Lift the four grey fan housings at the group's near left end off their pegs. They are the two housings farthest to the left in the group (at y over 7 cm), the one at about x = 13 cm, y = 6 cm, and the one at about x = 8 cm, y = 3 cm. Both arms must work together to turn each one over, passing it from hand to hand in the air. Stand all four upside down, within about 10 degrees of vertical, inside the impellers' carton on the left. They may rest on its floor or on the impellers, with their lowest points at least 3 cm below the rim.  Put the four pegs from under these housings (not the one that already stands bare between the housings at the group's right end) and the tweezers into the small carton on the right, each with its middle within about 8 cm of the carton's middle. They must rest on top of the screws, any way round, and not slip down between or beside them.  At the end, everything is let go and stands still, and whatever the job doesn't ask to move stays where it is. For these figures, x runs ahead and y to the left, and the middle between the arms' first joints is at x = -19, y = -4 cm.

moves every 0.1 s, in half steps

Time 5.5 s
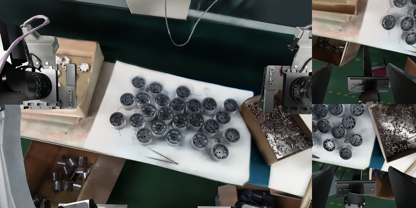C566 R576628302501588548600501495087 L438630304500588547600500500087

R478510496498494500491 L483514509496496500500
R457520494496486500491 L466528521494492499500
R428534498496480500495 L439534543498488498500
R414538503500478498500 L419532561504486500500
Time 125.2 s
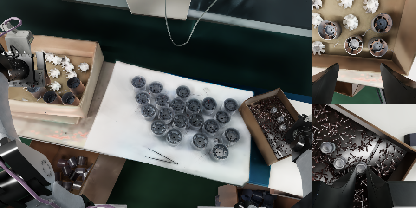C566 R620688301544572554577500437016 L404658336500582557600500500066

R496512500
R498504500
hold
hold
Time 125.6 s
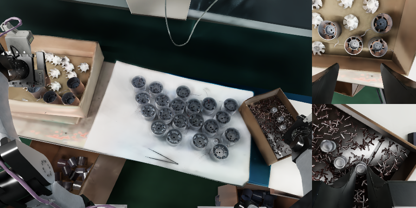C566 R619689301543572554578501437016 L404658336500582557600500500066

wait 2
R502500500502500500514
R502500500502500500512
R500500500500500500510
hold
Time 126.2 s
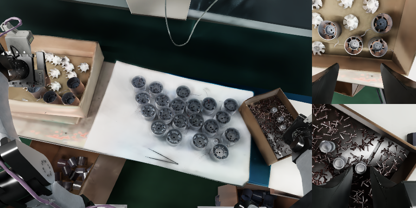C566 R620689301543572554578501437028 L404658336500582557600500500066

hold
hold
R505466508504500496500
R511436517509500493500
R506402520511498491500
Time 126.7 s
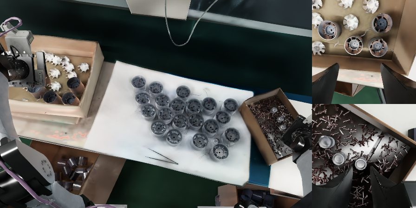C566 R619688300542574553578501437028 L404658336500582557600500500066

R502372528513496489500
R461390513503478490516
R420422501493460493516
R385450493485440489509
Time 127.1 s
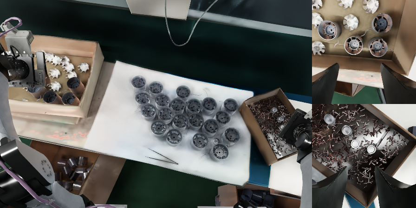C566 R609676298535577554585499447043 L404658336500582557600500500066

R374458500487426485500
R368460503487420483500
R365466499485418483500
R363480495481418486500
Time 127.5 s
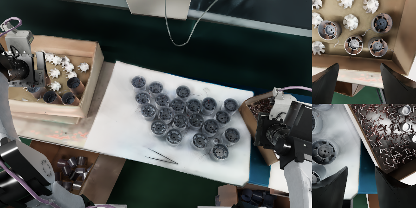C566 R585675295514583554599491489043 L404658336500582557600500500066

R365486495479420488500
R367484493481424488500
R369482491483426485500
R369482489483428485500
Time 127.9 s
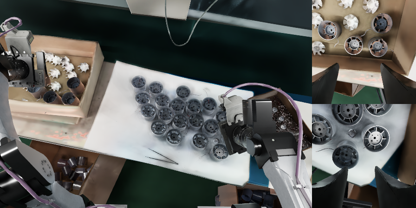C566 R559676291494591541592490537043 L404658336500582557600500500066

R371482491483430487500
R369484491483432487500
R365486489485432489500
R362492485483432491500
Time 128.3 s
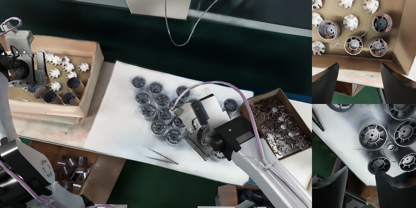C566 R536677286486596523569493572043 L404658336500582557600500500066

R360500482483434491500
R362512483486444495500
R364520481488452499500
R396516485492468503500
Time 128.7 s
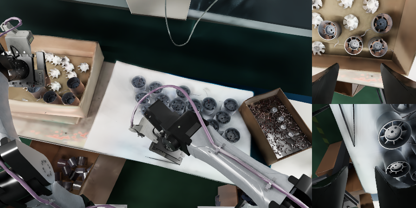C566 R515681282487599508543498590043 L404658336500582557600500500066

R421508491497480506500
R450496502501490508500
R466488507503494508500
R477488508502496506500
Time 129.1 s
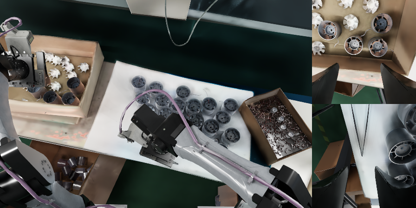C566 R510683281487599505538500592043 L404658336500582557600500500066

R479486508502496506500
R479488508502496506500
R478488506502498506500
R484492503
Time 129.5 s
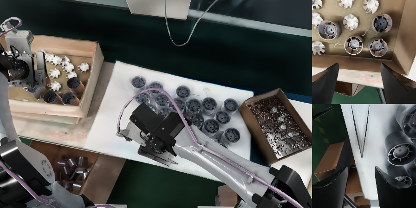C566 R508682281485599506537500593043 L404658336500582557600500500066

R490496501
R496498502
hold
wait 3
R506534496498496496500
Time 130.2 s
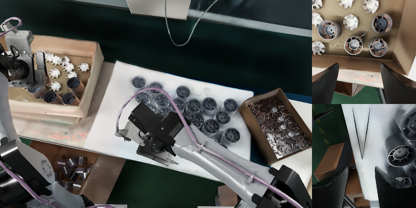C566 R506682282483598507537500593043 L404658336500582557600500500066

R511570489495494492500
R518586480491494491500
R528586474489496487500
R522568480493498491500
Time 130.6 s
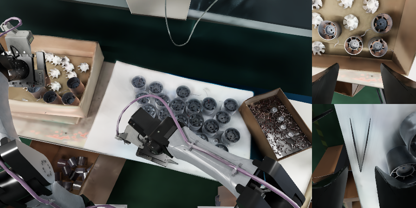C566 R506692283484598506535500594043 L404658336500582557600500500066

R519558482496498494500
R521552482496498494500
R523548482495498492500
R521542482495498492500
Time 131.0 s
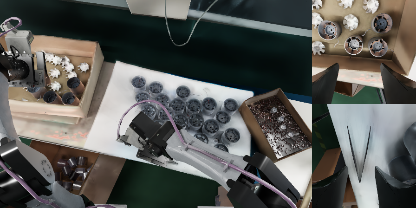C566 R505698283483598507535500594043 L404658336500582557600500500066

R519536484496500494500
R517526487
R515520489498500496500
R515516489
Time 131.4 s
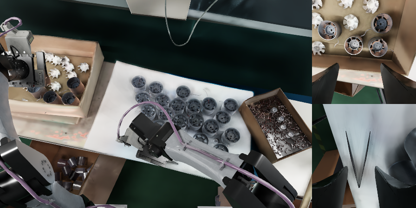C566 R504700283482598508535499594043 L404658336500582557600500500066

R517516487498500494500
R521516482496500494500
R521516484496500494500
R521516482496500494500
R521514484496500494500
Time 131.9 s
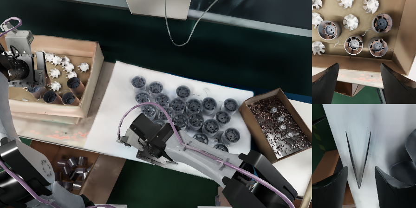C566 R505701283482598507535500594043 L404658336500582557600500500066

R517510487496500494500
R509504493
R506502496
R506502498
R504500498
R504500498
hold
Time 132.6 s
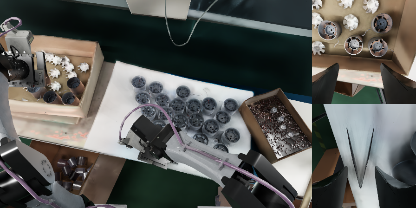C566 R506702282483598506535500594043 L404658336500582557600500500066

R502500500500500500460
R500500500500500500460
R502500500500500500478
hold
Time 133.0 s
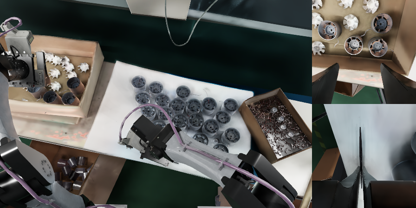C566 R506702282484598506535500594004 L404658336500582557600500500066

hold
hold
R491472509504500506497
R481444518509500509497
R480406522511500511497
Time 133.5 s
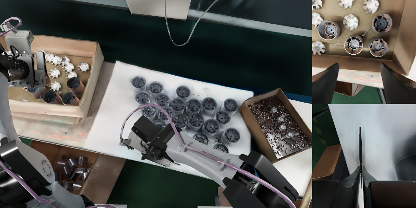C566 R508700280486599503535502594004 L404658336500582557600500500066

R471372533513502515497
R493360531513506513497
R522366522509512507497
R573396532506526505497
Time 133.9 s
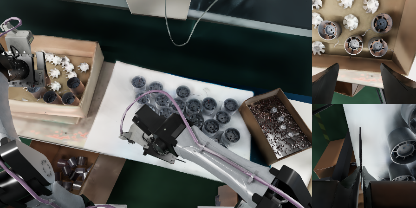C566 R512682280487599503538502592004 L404658336500582557600500500066

R600422550509540507497
R625446558511548507497
R635464555509548507497
R645482552504546504497
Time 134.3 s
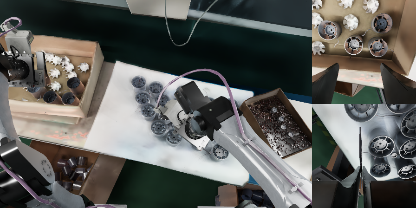C566 R535674290487599510564500577004 L404658336500582557600500500066

R645490552502544502497
R647492550502542502497
R648490546504542502497
R649488550504540502497
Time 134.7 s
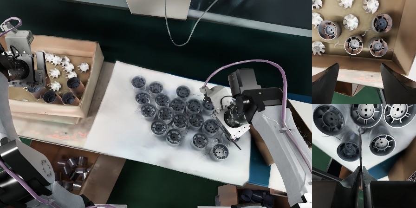C566 R562674296491599512584501555004 L404658336500582557600500500066

R649484556506540501497
R650482562508540501497
R653482558508540499497
R640504543500538502497
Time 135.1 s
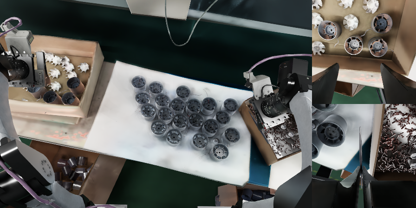C566 R588674303494599514595501530004 L404658336500582557600500500066

R629526529496538504497
R588554525498528502497
R558570527504518500497
R530562526508508497497
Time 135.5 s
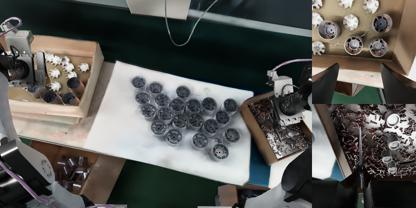C566 R602683307496599513599502517004 L404658336500582557600500500066

R511560509
R506546503502504500497
R506534505
R509518509506504500497
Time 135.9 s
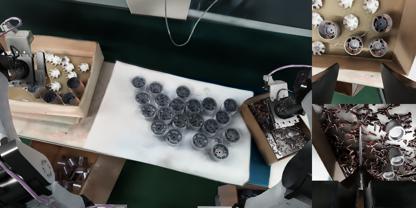C566 R603690308496599514599501516004 L404658336500582557600500500066

R511510513508504497497
R509506511506504500497
R509504507
R506504503
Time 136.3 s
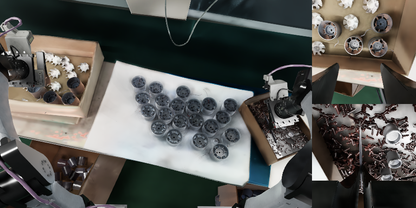C566 R603691309497599516599500516004 L404658336500582557600500500066

R506504503
R506504503
R506504503
R506504503
R504504502
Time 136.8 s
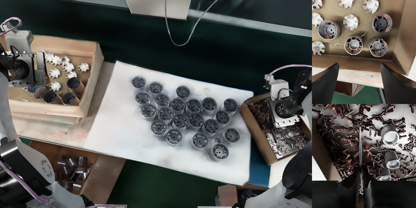C566 R604691309497598517599501515004 L404658336500582557600500500066

R504504500
R502504500
hold
hold
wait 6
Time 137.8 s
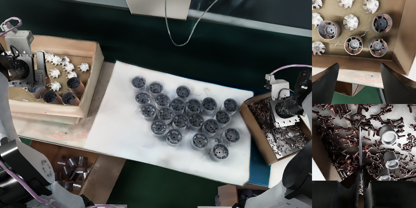C566 R604691309497598518599501515004 L404658336500582557600500500066

R500504500498498500524
R500502500498498500524
R500502498498498500517
hold
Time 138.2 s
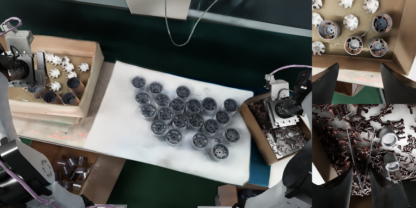C566 R604692309497598517599501514027 L404658336500582557600500500066

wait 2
R507470507504500496500
R511442517509500493500
R516406519511502493500
R522376520515502491500
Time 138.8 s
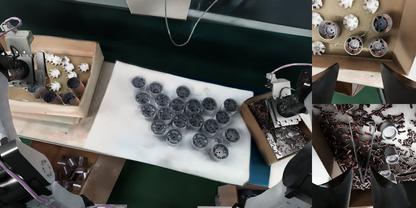C566 R604687309496599515599502514027 L404658336500582557600500500066

R524352520527502492533
R524338518538500495533
R514360519538498499518
R502390522536496503500
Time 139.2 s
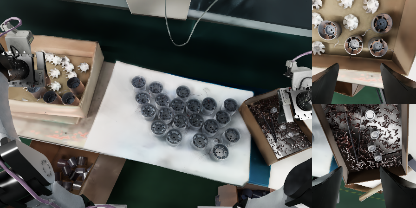C566 R608669309497597525599500512060 L404658336500582557600500500066

R492430519525494506500
R489452515518494504500
R493456515516496501500
R495460512514498499500
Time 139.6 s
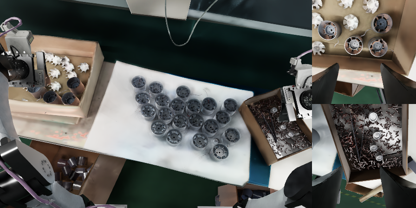C566 R607667309493596528599503514060 L404658336500582557600500500066

R497460512514498497500
R497460512514498497500
R497464508512498497500
R497472506510500497500
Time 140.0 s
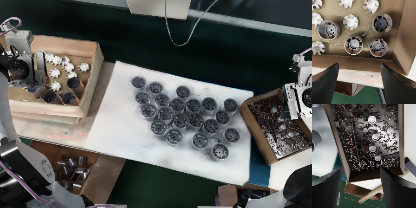C566 R607663310494594532599501515060 L404658336500582557600500500066

R498486502
hold
hold
hold
